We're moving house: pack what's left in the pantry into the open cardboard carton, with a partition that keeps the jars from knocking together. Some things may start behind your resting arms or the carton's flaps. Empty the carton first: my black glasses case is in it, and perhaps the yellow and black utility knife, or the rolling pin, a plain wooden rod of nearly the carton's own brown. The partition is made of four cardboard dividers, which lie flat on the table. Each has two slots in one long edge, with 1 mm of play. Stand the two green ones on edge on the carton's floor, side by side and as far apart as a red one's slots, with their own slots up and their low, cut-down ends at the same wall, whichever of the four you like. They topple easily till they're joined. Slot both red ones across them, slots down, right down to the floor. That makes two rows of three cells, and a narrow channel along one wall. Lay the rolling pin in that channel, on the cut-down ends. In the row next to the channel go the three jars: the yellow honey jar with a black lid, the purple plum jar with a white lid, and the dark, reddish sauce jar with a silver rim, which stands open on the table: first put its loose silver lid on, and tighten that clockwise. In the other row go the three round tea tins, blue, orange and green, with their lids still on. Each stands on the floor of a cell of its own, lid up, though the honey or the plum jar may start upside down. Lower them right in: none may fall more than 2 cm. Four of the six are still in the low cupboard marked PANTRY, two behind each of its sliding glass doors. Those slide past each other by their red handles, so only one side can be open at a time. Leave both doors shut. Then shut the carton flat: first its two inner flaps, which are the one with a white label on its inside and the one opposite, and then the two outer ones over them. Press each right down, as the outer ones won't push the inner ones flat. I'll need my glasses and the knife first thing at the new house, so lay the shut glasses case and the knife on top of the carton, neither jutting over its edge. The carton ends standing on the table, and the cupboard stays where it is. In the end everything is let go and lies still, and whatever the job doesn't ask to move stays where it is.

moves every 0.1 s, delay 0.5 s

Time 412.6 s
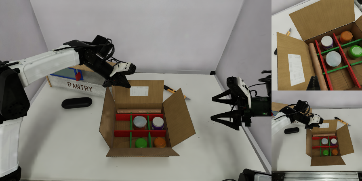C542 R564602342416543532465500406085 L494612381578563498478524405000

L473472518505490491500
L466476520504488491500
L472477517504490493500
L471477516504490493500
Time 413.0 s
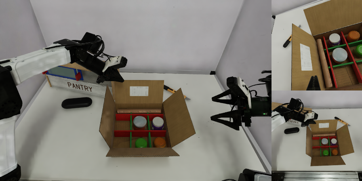C542 R564602342416543532465500406085 L486610389581559507490524404000

L471479514504490493500
L464484515503488493500
L469484513503490494500
L469485513504490494500
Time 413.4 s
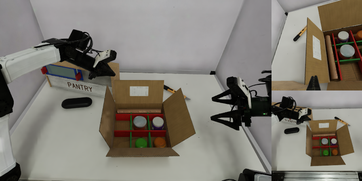C542 R564602342416543532465500406085 L478608394582555514500524403000

L469487511503490495500
L463492510502488495500
L469489509503490496500
L469491508503490496500
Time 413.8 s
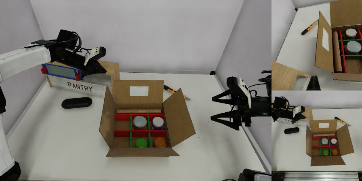C542 R564602342416543532465500406085 L467608399582553522512522403000

L469492507503490496500
L463497507501488495500
L469494506502490496500
L469495506502489496500
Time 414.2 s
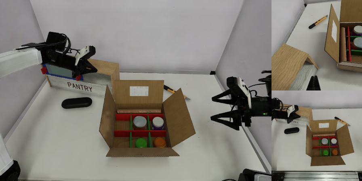C542 R564602342416543532465500406085 L455611404580551531525518405000

L470496504503489496500
L464499502502488496500
L470495503503490497500
L469496504503489497500
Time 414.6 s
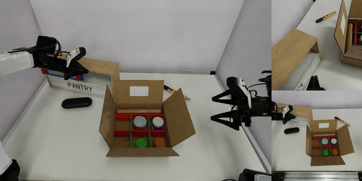C542 R564602342416543532465500406085 L445614406578551537535515407000

L470499502502489497500
L464504500501487496500
L471499501502490497500
L472500503502489497500
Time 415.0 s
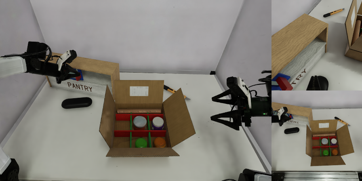C542 R564602342416543532465500406085 L435619406574550544546510412000

L474501504502489497500
L472504503501488497500
L477505509501489498500
L486502515502491499500
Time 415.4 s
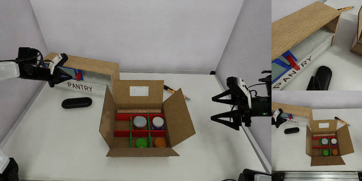C542 R564602342416543532465500406085 L424624407570551550556505417000

L494502519503493500500
L495506518502494501500
L498508517501495501500
L501506516501496502500
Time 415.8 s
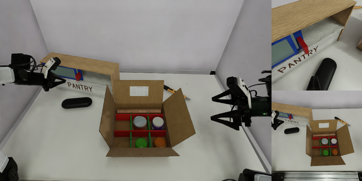C542 R564602342416543532465500406085 L416629407566551555565499424000

L504503515502497503500
L505501516502498503500
L506499517503499503500
L506498518503499503500
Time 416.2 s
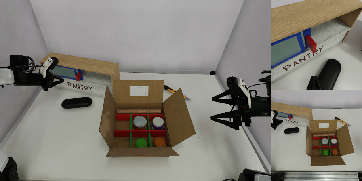C542 R564602342416543532465500406085 L414630409565549558568498427000

L504495517504499503500
L503493514504498503500
L502492513505498503500
L501492512505498503500
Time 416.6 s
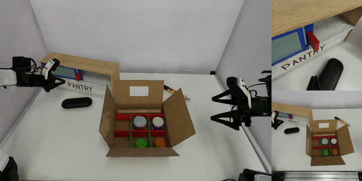C542 R564602342416543532465500406085 L414633411564550558569495428000

L501492512505498503500
L501493511504498503500
L501493510504498503500
L500495508503499502500
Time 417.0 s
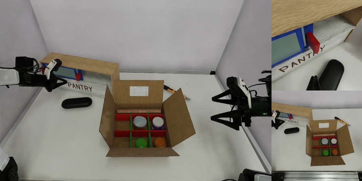C542 R564602342416543532465500406085 L416634412565550557568495427000

L499498504
L498500501
hold
hold
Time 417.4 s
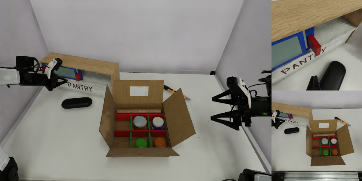C542 R564602342416543532465500406085 L416633414564550559569497427000

hold
L503502505
L507503511
L510504516
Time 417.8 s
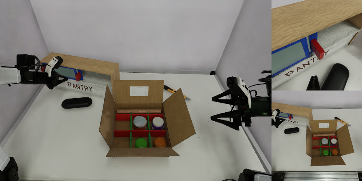C542 R564602342416543532465500406085 L416632415563549560569500428000

L512505518
L512504516
L510503515
L508502514
L507501513
L513499509502499500500
L519497504502497500500
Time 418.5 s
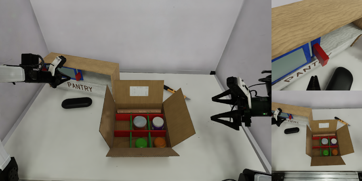C542 R564602342416543532465500406085 L418634420563550559569499428000

L531496498502497499500
L539497493501497499500
L543499487
L547497483
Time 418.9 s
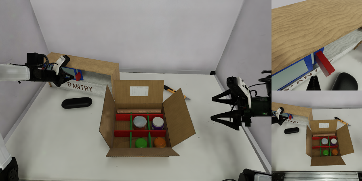C542 R564602342416543532465500406085 L421636424563550560569499428000

L534492486
L533488485
L533487486502498499500
L527487487502498499500
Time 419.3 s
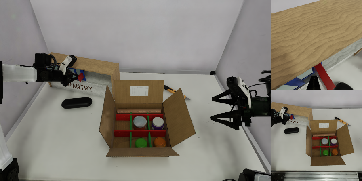C542 R564602342416543532465500406085 L432637424562550561570500429000

L534487484
L533487484502500498500
L525487486502499498500
L525487486502500498500
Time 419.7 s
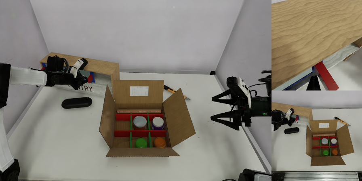C542 R564602342416543532465500406085 L443639421561551561571499430000

L523488487502501498500
L520488487503501498500
L520488487503501498500
L517488488503501498500
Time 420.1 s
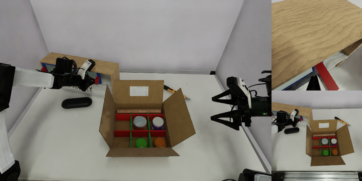C542 R564602342416543532465500406085 L453638419561552560571499429000

L514489489
L511489490
L510489490502501498500
L511489490502502498500
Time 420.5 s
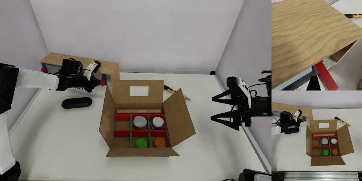C542 R564602342416543532465500406085 L459638417561552560570499429000

L512489489502503498500
L512489489502503498500
L510489491502502498500
L507489492502502498500
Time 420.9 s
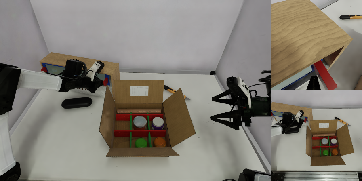C542 R564602342416543532465500406085 L462638416561552560571499429000

L505489493502502498500
L504489493502502498500
L505489493502502498500
L505489493502502498500
